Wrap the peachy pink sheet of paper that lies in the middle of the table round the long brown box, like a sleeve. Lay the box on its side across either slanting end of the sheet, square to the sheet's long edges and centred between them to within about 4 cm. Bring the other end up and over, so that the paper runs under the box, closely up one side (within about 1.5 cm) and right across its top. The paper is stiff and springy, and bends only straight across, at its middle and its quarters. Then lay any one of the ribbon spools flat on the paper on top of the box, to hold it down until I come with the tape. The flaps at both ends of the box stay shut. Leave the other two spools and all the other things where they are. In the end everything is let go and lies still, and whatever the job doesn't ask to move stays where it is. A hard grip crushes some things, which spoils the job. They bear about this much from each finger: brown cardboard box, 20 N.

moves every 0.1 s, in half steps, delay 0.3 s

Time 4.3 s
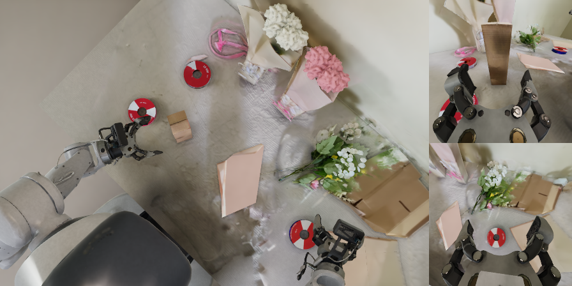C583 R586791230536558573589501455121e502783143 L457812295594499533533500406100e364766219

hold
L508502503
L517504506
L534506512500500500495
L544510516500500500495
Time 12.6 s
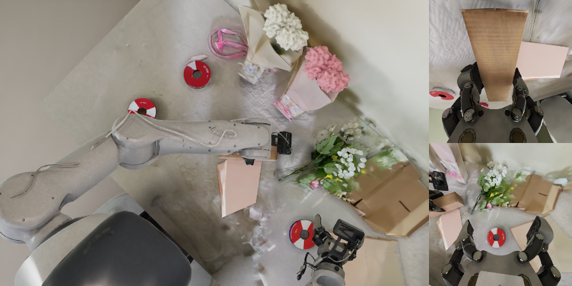C583 R586791230536558573589501455121e502783143 L526830284501600500496500400062e450747280

L493510507
L494506503
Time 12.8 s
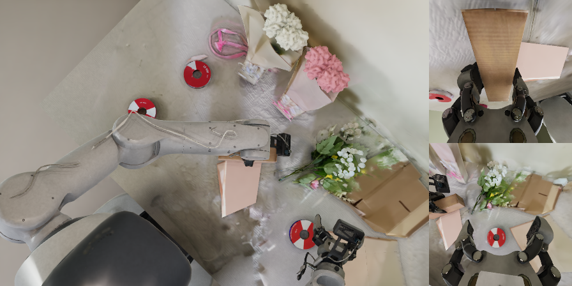C583 R586791230536558573589501455121e502783143 L526831283501600499495499400062e450747281

L494506503
L494506503
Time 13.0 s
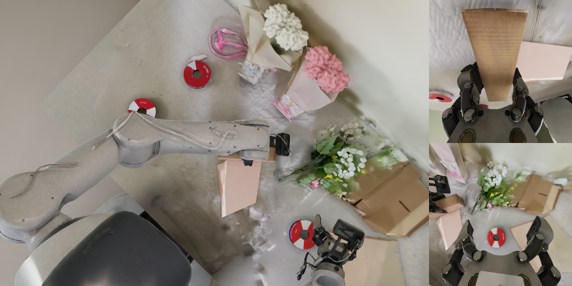C583 R586791230536558573589501455121e502783143 L525832283501600500495500400062e450747281

L494506503
L494504503
L494504503
L497502503
L499502501
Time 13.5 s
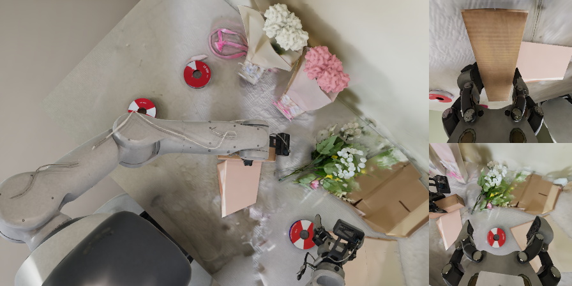C583 R586791230536558573589501455121e502783143 L525832283501600500495500400062e450747281

hold
hold
